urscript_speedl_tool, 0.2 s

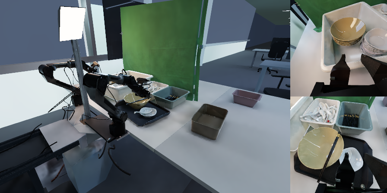R 3 412 936, 45 71 55, 81 -6 -58, 50. L -422 368 1309, 52 63 58, 62 19 -76, 48. Camera 572, 0 40 91, 100 -1 0

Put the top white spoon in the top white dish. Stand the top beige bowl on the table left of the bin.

speedl(in_tool([0.095, -0.050, 0.099, 0.10, 0.00, -0.26]), a=5) # right
rq_move(138) # right
speedl(in_tool([0.026, -0.001, 0.027, -0.08, -0.11, 0.63]), a=5) # left
rq_move(148) # left
